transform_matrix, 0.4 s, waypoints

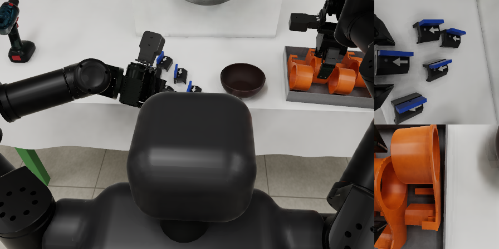R 612 -371 39, 3 7 -100, 99 -11 2, 94. L 509 94 20, 67 -20 -72, -30 -95 -1, 61. Camera -216 -22 685, 68 5 -74, 5 -100 -2
right matrix: 0.112 0.993 0.025 0.612 0.991 -0.114 0.073 -0.371 0.075 0.017 -0.997 0.039; gripper: 0.094
left matrix: 0.682 -0.303 0.666 0.509 -0.224 -0.953 -0.204 0.094 0.697 -0.010 -0.717 0.020; gripper: 0.061

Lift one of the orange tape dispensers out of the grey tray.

right matrix: 0.116 0.993 0.023 0.611 0.990 -0.117 0.073 -0.373 0.075 0.014 -0.997 0.037; gripper: 0.034
left matrix: 0.687 -0.298 0.663 0.512 -0.216 -0.955 -0.205 0.095 0.694 -0.002 -0.720 0.020; gripper: 0.000
